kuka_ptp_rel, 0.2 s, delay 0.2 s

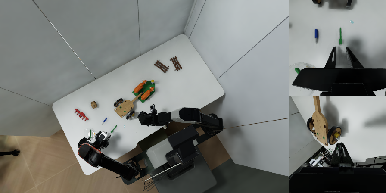R joints 61 130 -78 -2 -15 120, 283 109 85, 46 43 -78, -76 -26 -59, 0. L joints 32 124 -47 19 -52 104, 280 359 35, 31 -70 -65, -92 -40 -1, 28. Camera 119 148 1462, 20 -10 -98, -46 -89 0

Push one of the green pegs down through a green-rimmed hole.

L: PTP_REL {A1 -1.87, A2 0.93, A3 1.39, A4 -4.12, A5 -0.38, A6 -2.65}
L: GRIP(27.2)
